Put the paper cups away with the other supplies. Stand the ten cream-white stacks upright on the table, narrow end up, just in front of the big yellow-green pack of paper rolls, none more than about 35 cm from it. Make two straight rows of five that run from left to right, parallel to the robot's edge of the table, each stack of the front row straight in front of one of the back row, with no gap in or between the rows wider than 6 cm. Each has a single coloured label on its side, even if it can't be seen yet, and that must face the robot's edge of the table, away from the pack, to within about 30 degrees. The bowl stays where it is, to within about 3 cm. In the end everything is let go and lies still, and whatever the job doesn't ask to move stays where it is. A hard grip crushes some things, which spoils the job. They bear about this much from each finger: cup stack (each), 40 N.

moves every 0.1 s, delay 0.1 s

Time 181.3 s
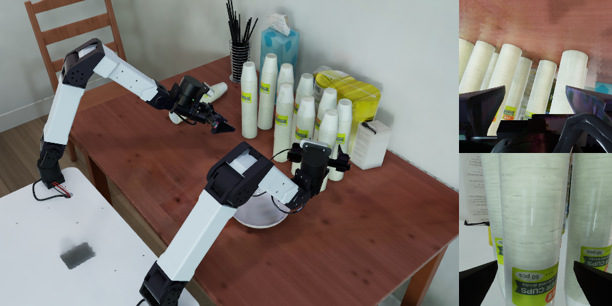C540 R570708507536500593407500536080 L502724557582555514466527590078

R496498483 L485506521495497508500
R492498479 L482504521494498509500
R491495475500501500500 L478503529493497510500
R488491473499504501500 L475503531493496510500
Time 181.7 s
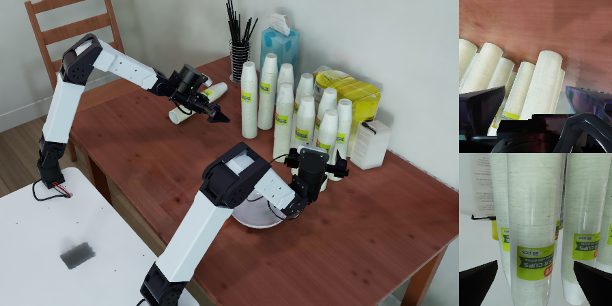C540 R566706499536500593407500536080 L496724568576564514459530586078

R484488472498505502500 L476504528493496510500
R484485471498506502500 L476505527493497510500
R493494481498505502500 L484506516495499507500
R491497482497506502500 L485506516495498508500
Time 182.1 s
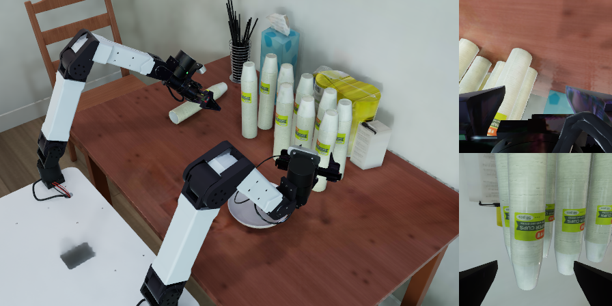C540 R560700491541502591409499541080 L489724578569571513452531582078

R484496477496508504500 L485505521493498509500
R481489473496510503500 L480504530493496510500
R480491472495510503500 L478506532492495511500
R480496471494510504500 L480507530491496511500
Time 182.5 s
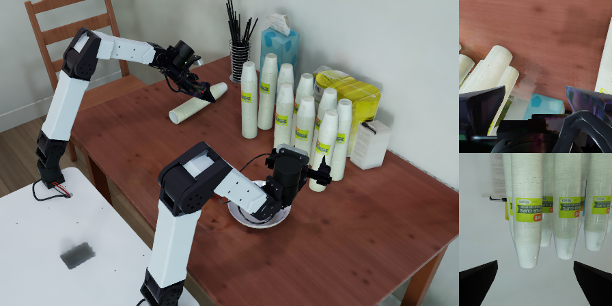C540 R553695482549506587413498549080 L484723589562578512445532577078

R480496472495510503500 L481507527491496511500
R480496471495510503500 L479509524491496511500
R480495470495509503500 L479510521491496511500
R480495470495509503500 L479511520491497510500
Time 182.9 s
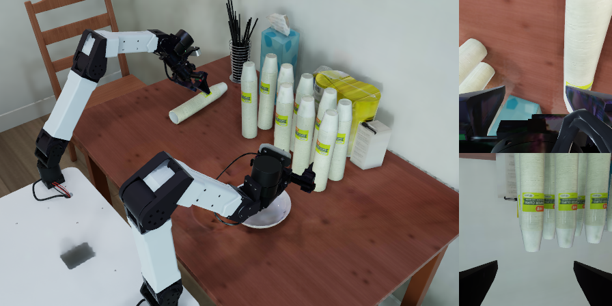C540 R543690470559512580420498559080 L477724603551585508436532570078

R480495471495509504500 L479513515491497510500
R481496472495509504500 L480515510492497509500
R484497475496508503500 L482514507493498508500
R488500480496506503500 L485512505494498507500
